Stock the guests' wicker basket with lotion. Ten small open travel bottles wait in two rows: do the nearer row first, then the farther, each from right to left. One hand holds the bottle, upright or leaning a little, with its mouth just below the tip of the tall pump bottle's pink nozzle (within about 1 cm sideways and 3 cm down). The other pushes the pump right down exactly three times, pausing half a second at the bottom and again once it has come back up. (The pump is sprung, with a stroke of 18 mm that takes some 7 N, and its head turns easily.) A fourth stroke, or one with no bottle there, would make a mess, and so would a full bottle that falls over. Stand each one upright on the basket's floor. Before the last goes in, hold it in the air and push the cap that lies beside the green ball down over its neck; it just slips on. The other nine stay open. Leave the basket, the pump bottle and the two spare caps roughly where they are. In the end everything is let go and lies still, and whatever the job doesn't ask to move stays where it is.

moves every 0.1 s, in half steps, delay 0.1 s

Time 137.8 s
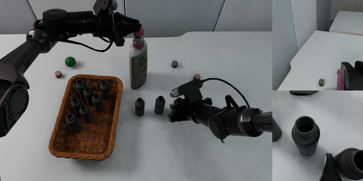C557 R536661342469571563590500543031 L503607376590527534535500406009

R500500498500500500491
R498500498500500500492
R498500498500500500492
R500470498498502502490
R500438498495504503490
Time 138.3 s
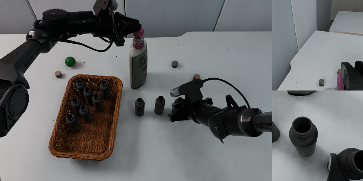C557 R536660342470571564591500542031 L503607376590527534535500406009

R496414501493506506490
R492404502491508508490
R485408505489502506490
R477410509487496507490
R454404522485472507490
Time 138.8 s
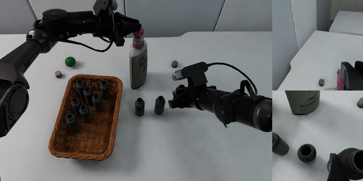C557 R534642345469573561592506539030 L503607376590527534535500406009

R429396533483450508490
R406420548483434508490
R395454555481430506490
R402486551484444501490
R413496545486460501490
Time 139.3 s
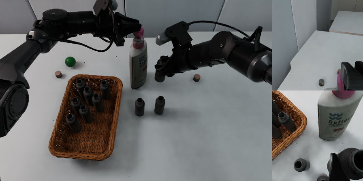C557 R515627358446575538570515570030 L503607376590527534535500406009

R432496535490478500490
R444492526494488499490
R467494509494494499490
R485498499
R496500493
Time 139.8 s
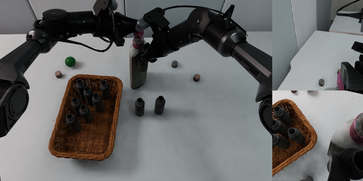C557 R505626366442576531564518575030 L503607376590527534535500406009

R498500492
R500500492
R500500492
R499500494
R499498496
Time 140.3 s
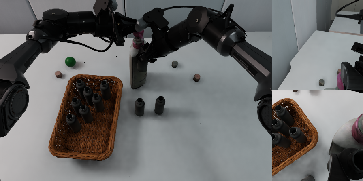C557 R505627365443576529563519575030 L503607376590527534535500406009

hold
hold
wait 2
L498534500497500505500
L496568503491500508500
L495592503488500511500
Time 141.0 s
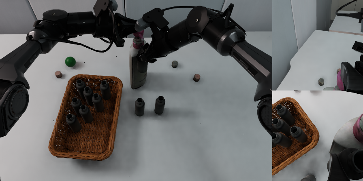C557 R505626365443577529563519575030 L503609375590528533535499406009

L493608504486498511500
L493628504482498514500
L491646504479498517500
L491644504479498517500
L490638502481498516500
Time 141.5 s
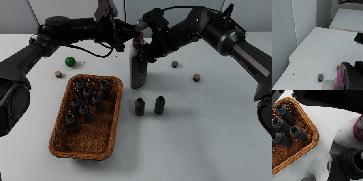C557 R505626365443577529563519575030 L503613376590528533536497407009

L490628502483498516500
L490622502483498516500
L490622502481498518500
L490624500481500518500
L490622502481500518500
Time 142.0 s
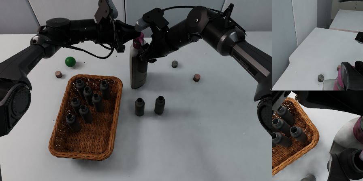C557 R505626365443577529563519575030 L503613376590528534536497407009

L490624500481500518500
L494576499488500513500
L498526498495500507500
L500484500501502504500
L502440500508502500500
L502454500506502499500
L500486502
hold
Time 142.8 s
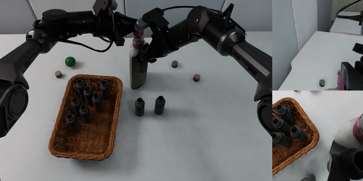C557 R505626365443577529563519575030 L503607376590527534535500407009

hold
hold
hold
L498536502495500505500
L496572503489500508500
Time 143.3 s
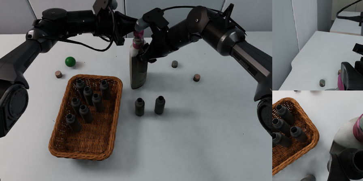C557 R505626365443577529563519575030 L503606376590527534535500406009

L494598501486498509500
L494610499486498511500
L492626500484500514500
L490642500481500516500
L489642498479500519500
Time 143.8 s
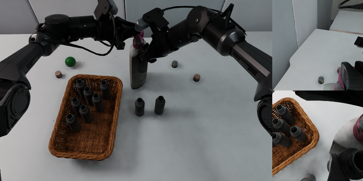C557 R505626365443577529563519575030 L503613376590528533535497407009

L489634498481498518500
L489628498483498518500
L489624498483498518500
L489622498483498518500
L489622498483498518500
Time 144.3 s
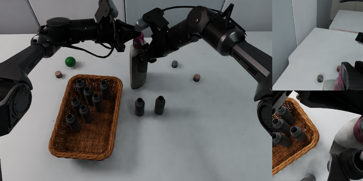C557 R505626365443577529563519575030 L503613376590527533535497407009

L489624498483498518500
L489624498484498520500
L491572498491500514500
L496524499498500509500
L498482498501502506500
L502440498508502500500
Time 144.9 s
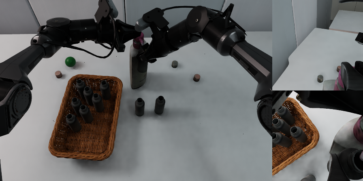C557 R505626365443577529563519575030 L503612376590528533535497406009

L500452498508502500500
L500482498
hold
hold
hold
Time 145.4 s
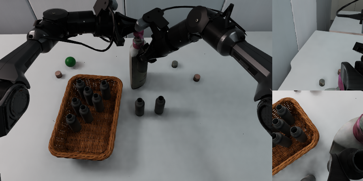C557 R505626365443577529563519575030 L503607376590527533535500406009

hold
L496532501495498503500
L494566501491498506500
L494594499488498509500
L492608502486498511500
L492626502482498514500
L490646500479498517500
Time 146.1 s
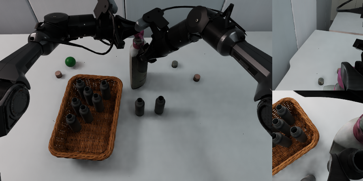C557 R505626365443577529563519575030 L503610376590527533535499406009

L490646500477498517500
L490638500479498517500
L490628500481498518500
L490624500481498518500
L490624500481498518500
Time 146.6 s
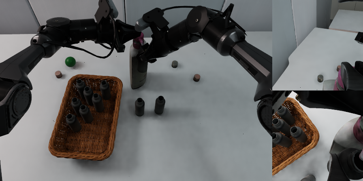C557 R505626365443577529563519575030 L503613376590528533535497406009

L489626498481498518500
L489626498481498518500
L490626500481498518500
L492574500488498513500
L496524499495500507500
L498482498501500504500
L502440498508502500500
L502454498506500499500
L500486498
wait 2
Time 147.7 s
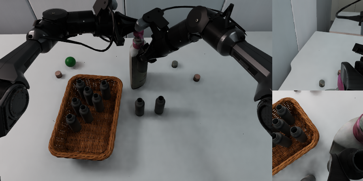C557 R505626365443577529563519575030 L503606376590527534535500406009

R507504476
R515508454
R497516419504502499490
R474518397508504500490
R437520385511502502490
R410520384513500501490
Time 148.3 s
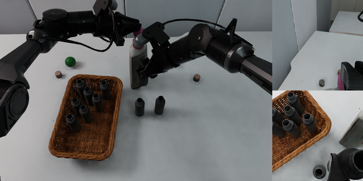C557 R502629347444577531563516576030 L503607376590527534535500406009

R392520394513494501490
R384520404514490499490
R378520415514486499490
R373522421515484501490
R366528426512482499490
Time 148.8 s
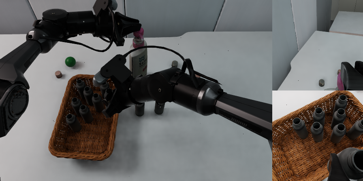C557 R477632325441574532556509583030 L503606376590527534535500406009

R361528431513480501490
R368534438513482501490
R380542444513484501490
R419570464509490502490
R451592482505494503490
